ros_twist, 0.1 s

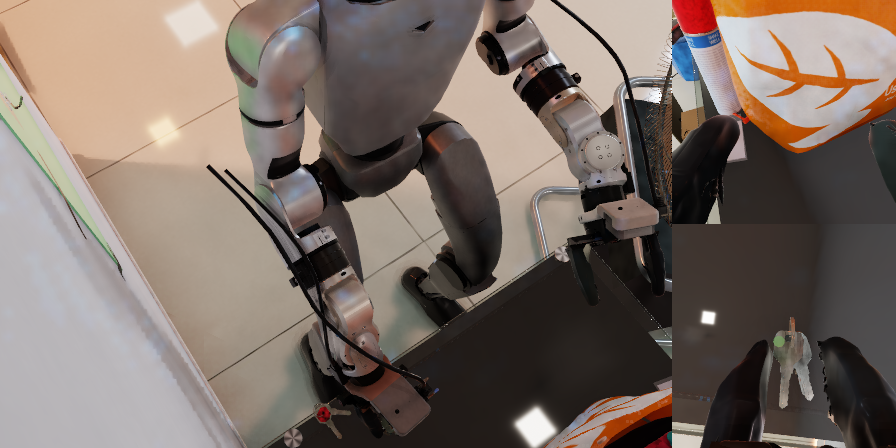R 326 -179 38, 52 4 -85, 17 -98 6, 25. L 360 126 183, 90 -32 -28, -36 -93 -7, 69. Camera 423 -316 1003, -35 21 -91, 51 86 0

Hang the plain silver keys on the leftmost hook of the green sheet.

right_twist: {linear: {x: 0.008, y: -0.001, z: -0.031}, angular: {x: 0.00, y: 0.00, z: 0.00}}
right_gripper: {position: 0.024}
left_twist: {linear: {x: 0.000, y: 0.000, z: 0.000}, angular: {x: 0.00, y: 0.00, z: 0.00}}
left_gripper: {position: 0.069}
